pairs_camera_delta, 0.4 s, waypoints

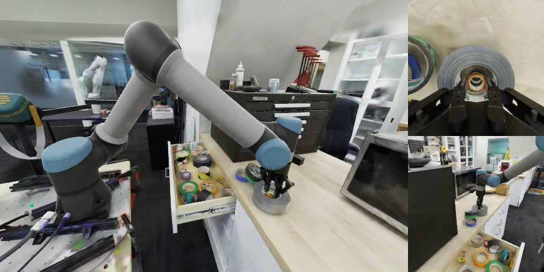R 275 223 571, -3 93 36, 48 33 -81, 31. Camera 462, 2 -93 -36

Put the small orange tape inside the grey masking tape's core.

position x=+0 y=+1 z=+0 rotation rx=+0.0 ry=+0.1 rz=+0.1 grip=+14
